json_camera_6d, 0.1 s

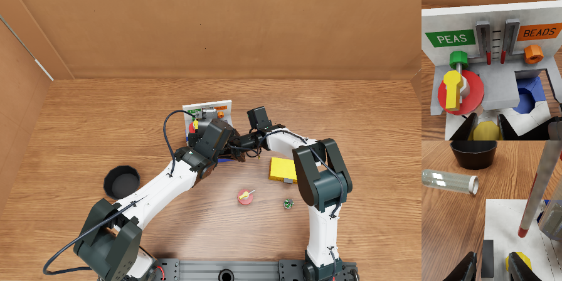R 20 40 921, -91 29 30, -13 -89 44, 27. L -15 -24 840, -2 -40 92, 100 -1 2, 17. Camera 923, -1 -46 -89
{"right": {"position": [0.020, 0.040, 0.921], "rotation": [-0.396, -0.364, -0.843, -0.130, -0.886, 0.444], "gripper": 0.027}, "left": {"position": [-0.015, -0.024, 0.840], "rotation": [-0.003, -0.918, -0.398, 1.000, -0.011, 0.018], "gripper": 0.017}}

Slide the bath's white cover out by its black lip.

{"right": {"position": [0.016, 0.044, 0.927], "rotation": [-0.412, -0.375, -0.831, -0.121, -0.881, 0.458], "gripper": 0.026}, "left": {"position": [-0.015, -0.031, 0.827], "rotation": [-0.018, -0.907, -0.421, 1.000, -0.020, 0.002], "gripper": 0.003}}
